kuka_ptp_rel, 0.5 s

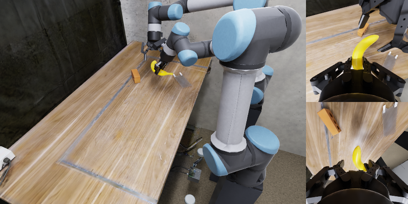R joints -193 -73 91 -94 -69 57, 578 -149 207, -13 40 -91, -95 -30 1, 85. L joints -231 -79 112 -144 -77 -30, 520 -89 184, 40 -13 -91, -31 -95 0, 32. Camera 191 826 790, 28 -70 -65, -93 -37 0

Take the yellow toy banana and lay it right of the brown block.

R: GRIP(85.0)
L: PTP_REL {A1 -0.07, A2 -1.41, A3 -1.41, A4 2.85, A5 0.02, A6 -0.06}
L: GRIP(18.8)
